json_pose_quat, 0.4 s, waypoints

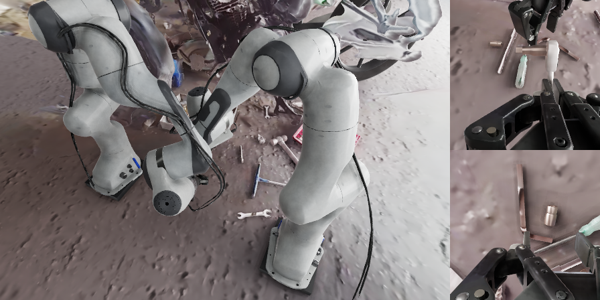R 177 84 48, -1 -1 -100, -90 44 0, 55. L 31 39 121, 70 25 -66, 34 -94 0, 7. Camera -437 -309 898, 61 29 -74, 43 -90 1
{"right": {"position": [0.177, 0.084, 0.048], "rotation": [0.005, 0.530, -0.848, 0.001], "gripper": 0.055}, "left": {"position": [0.031, 0.039, 0.121], "rotation": [0.070, -0.899, -0.156, -0.403], "gripper": 0.007}}

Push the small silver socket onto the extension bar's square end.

{"right": {"position": [0.178, 0.081, 0.050], "rotation": [0.001, 0.535, -0.845, 0.001]}, "left": {"position": [0.032, 0.039, 0.120], "rotation": [0.070, -0.898, -0.157, -0.405], "gripper": 0.000}}
